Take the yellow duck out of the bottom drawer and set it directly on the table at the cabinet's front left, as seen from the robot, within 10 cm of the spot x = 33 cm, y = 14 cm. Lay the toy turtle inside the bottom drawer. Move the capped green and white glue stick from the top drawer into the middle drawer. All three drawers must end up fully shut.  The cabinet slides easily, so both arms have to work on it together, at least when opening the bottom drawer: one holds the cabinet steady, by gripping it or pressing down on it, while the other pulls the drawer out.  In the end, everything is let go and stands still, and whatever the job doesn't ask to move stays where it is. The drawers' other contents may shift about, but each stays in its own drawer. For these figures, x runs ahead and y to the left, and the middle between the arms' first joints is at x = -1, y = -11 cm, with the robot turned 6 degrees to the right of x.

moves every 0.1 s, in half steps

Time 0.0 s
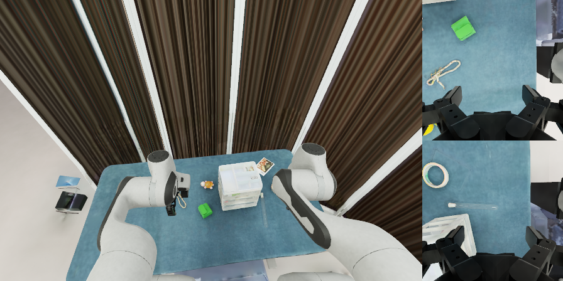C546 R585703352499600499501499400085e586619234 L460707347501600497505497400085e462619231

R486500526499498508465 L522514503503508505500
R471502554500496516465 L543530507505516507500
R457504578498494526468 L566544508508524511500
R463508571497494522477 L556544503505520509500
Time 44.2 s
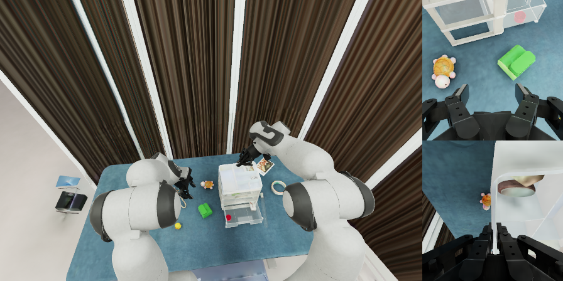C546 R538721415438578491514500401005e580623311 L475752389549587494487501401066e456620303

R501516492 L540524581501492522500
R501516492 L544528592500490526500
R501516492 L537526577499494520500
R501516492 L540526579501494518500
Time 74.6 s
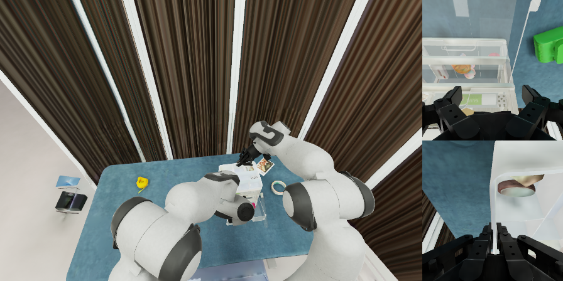C546 R538721415438578491514500401005e580623311 L525745374489581558402500482085e473614284

R502516490
R502516490
R502516490 L501496496
R502516490 L501496496
R502516490 L501496496
R502516490 L501496496
R502516490 L501496496
R502516490 L501496496
R502516490 L501496496
R502516490 L501496496
R502516490 L498496498
R502516490 L498496498
R502516490 L498498498
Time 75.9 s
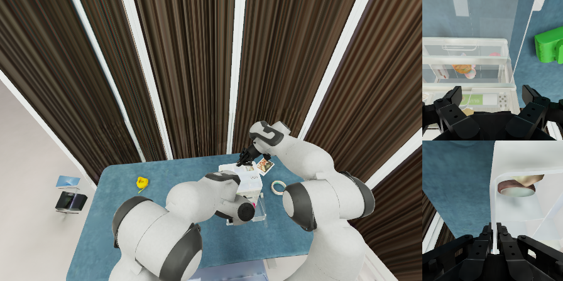C546 R538721415438578491514500401005e580623311 L525745375489581558402500482085e473614284

R502516490
R502516490
R502516490 L496500497
R502516490 L496500497
R502516490 L496500497
R502516490 L496500497500500500472
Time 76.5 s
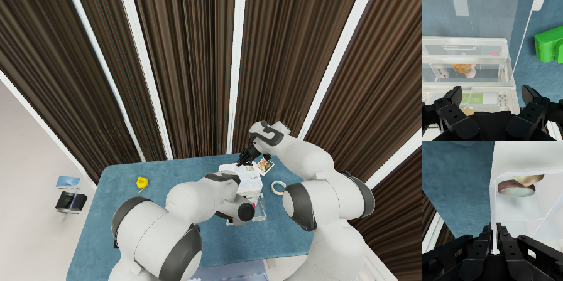C546 R538721415438578491514500401005e580623311 L525744375489581558402500481083e473614284

R502516490 L498500498500500500472
R502516490 L498500500500500500476
R502516490 L500500500500500498485
R502516490 L502502500498500498491
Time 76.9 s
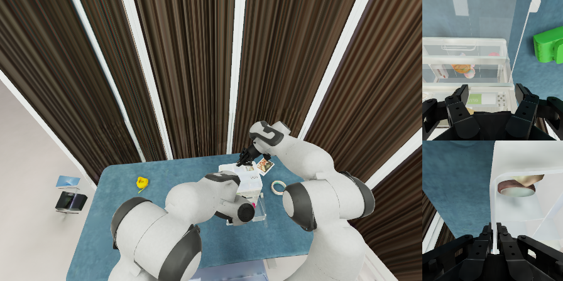C546 R538721415438578492514500401005e580623311 L525744374489581558402500481066e473614283

R502516490 L502502502498500498491
R502516490 L502502502498500498491
R502516490
R502516490
R502516490
R502516490
R502516490 L502502490
R502516490 L503502478
R502516490 L507500455496498497490
R502516490 L511500431494498497490
R502516490 L514500411492498497490
R502516490 L515500401492498499490
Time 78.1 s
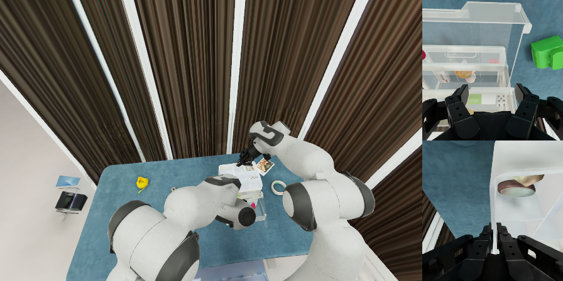C546 R538721415438578492514500401005e580623311 L526744368489582557402500481066e472613280

R502516490 L516500397490498498490
R502516490 L516500399490498498490
R502516490 L515500401490498498490
R502516490 L515500403492498499490
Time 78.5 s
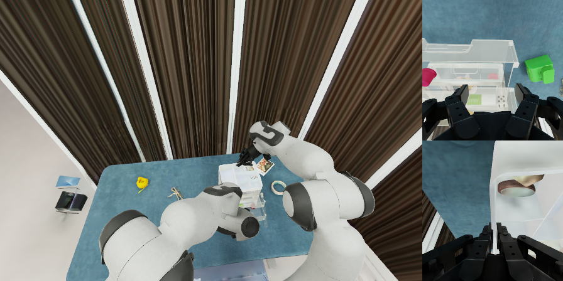C546 R538721415438578492514501401005e580623311 L528744355490584554402500481066e470612272

R502516490 L513500415494498499490
R502516490 L511500427
R502516490 L508500449
R502516490 L505500466
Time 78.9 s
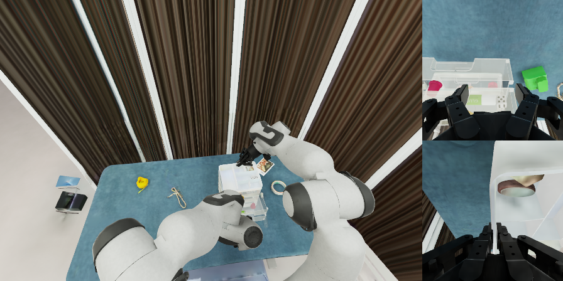C546 R538721415438578492514501401005e580623311 L529744347490585553402500481066e469611267

R502516490 L504500476
R502516490 L503500480
R502516490 L502500484498498500519
R502516490 L502500488498498500519
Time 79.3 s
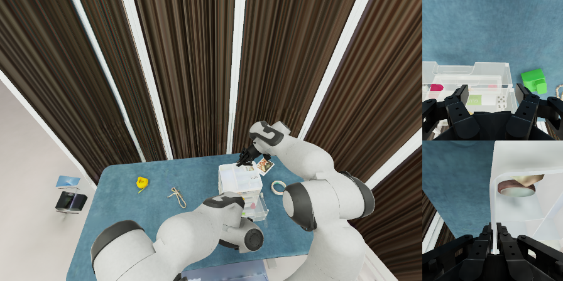C546 R538721415438578492514501401005e580623311 L530744345490585552402500481071e468611265

R502516490 L501498492500498500518
R502516490 L499498494500500500510
R502516490 L501492482496500499500
R502516490 L501486468492500499500
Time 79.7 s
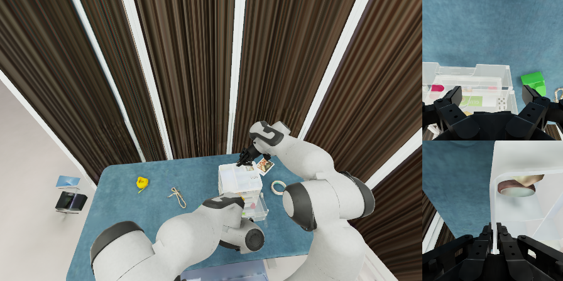C546 R538721415438578492514501401005e580623311 L530744343490586550402502479085e467611264

R502516490 L504452472492498497500
R502516490 L503420482495496495500
R502516490 L496398501497492491460
R502516490 L490392513497488491460
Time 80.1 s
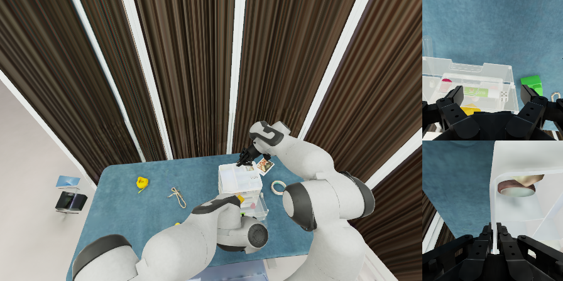C546 R538721415438578492514501401005e580623311 L533735340493588546404506473076e462612257

R502516490 L485418518492478489460
R502516490 L485448520486470488460
R502516490 L488474522482464487460
R502516490 L492490527480462487468
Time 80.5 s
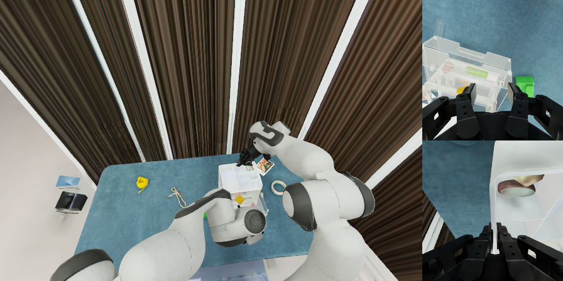C546 R538721415438578492514501401005e580623311 L531725342495591541411514457041e455613252

R502516490 L495496532478460486477
R502516490 L499500534478458486486
R502516490 L502504537476458486495
R502516490 L504508539476456486500
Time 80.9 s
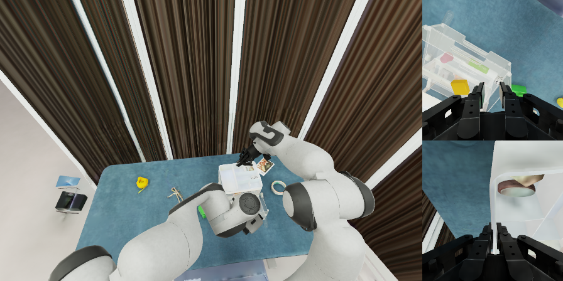C546 R538721415438578492514501401005e580623311 L530724345497595530424518437022e455612254

R502516490 L504510537475454490500
R502516490 L505512535477452492500
R502516490 L505512531476452496500
R502516490 L505512531476452498500
